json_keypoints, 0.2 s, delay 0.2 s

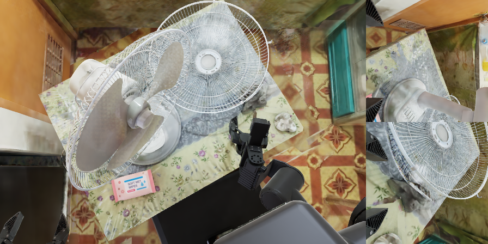R 305 -209 67, 61 -36 -71, -51 -86 0, 77. L 261 439 255, 75 -31 -59, -38 -92 0, 108. Camera 231 61 1047, 15 -6 -99, -35 -94 0
{"right": {"points": [232.5, -166.6, 152.0, 329.7, -167.7, 66.7, 280.7, -251.2, 66.8]}, "left": {"points": [171.6, 476.3, 326.1, 236.9, 380.0, 255.6, 285.5, 498.4, 255.3]}}

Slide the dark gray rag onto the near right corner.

{"right": {"points": [268.2, -193.6, 108.0, 366.3, -192.4, 23.5, 319.4, -277.8, 24.0]}}
